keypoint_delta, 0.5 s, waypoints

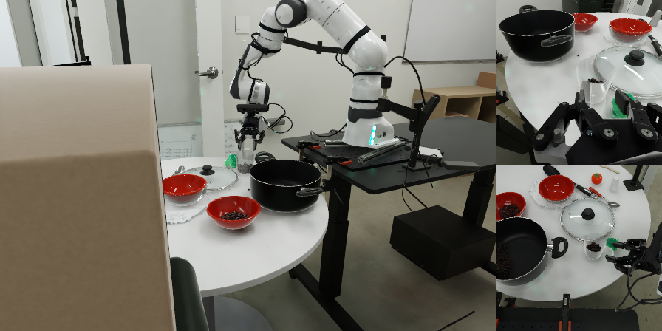R -5 466 1421, -12 50 -86, -99 0 14, 54. Camera 552, 0 36 93, 100 0 0

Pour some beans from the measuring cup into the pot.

R502508490493506504508506502
